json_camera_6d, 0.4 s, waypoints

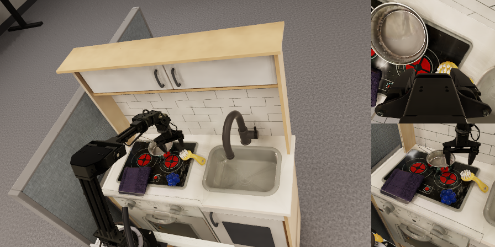R -43 76 1067, 29 63 72, 94 -31 -11, 56. Camera 852, -31 -65 -70
{"arm": {"position": [-0.043, 0.076, 1.067], "rotation": [-0.154, -0.714, 0.683, 0.943, -0.312, -0.114], "gripper": 0.056}}

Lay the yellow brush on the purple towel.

{"arm": {"position": [-0.009, 0.084, 1.065], "rotation": [-0.261, -0.659, 0.705, 0.916, -0.399, -0.034], "gripper": 0.056}}
